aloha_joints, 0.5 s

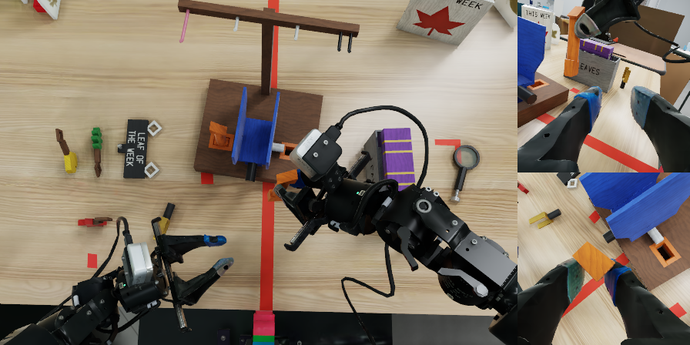R joints 24 47 -59 102 58 7 -33, 264 -26 147, 32 66 -68, 75 -61 -24, 14. L joints -3 -35 58 53 -7 -34 -74, 176 54 122, 38 -91 15, -91 -34 25, 25. Camera 132 7 822, 22 0 -98, 1 -100 0
[-0.045, -0.606, 1.006, 0.917, -0.128, -0.597, -1.288, 0.26, 0.426, 0.813, -1.024, 1.786, 1.005, 0.114, -0.573, 0.15]

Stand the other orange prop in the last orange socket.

[-0.063, -0.612, 1.058, 0.913, -0.171, -0.570, -1.295, 0.27, 0.443, 0.606, -1.037, 1.507, 0.737, -0.103, -0.493, 0.00]
